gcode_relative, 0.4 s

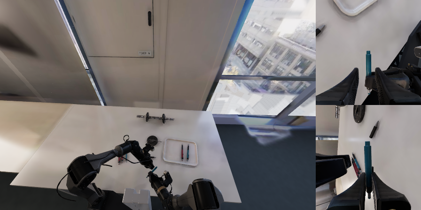R 136 9 82, 71 52 -48, -33 -37 -87, 9. L 175 13 117, -17 -47 -87, -61 -64 47, 27. Camera -100 -42 952, 71 4 -71, 6 -100 1

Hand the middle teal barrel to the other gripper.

T1 G91 G1 X0.0 Y0.0 Z0.0 A0.0 B0.0 C0.0 S0.0
T2 G91 G1 X-1.1 Y-5.3 Z-7.2 A0.2 B-0.4 C-0.3 S27.8
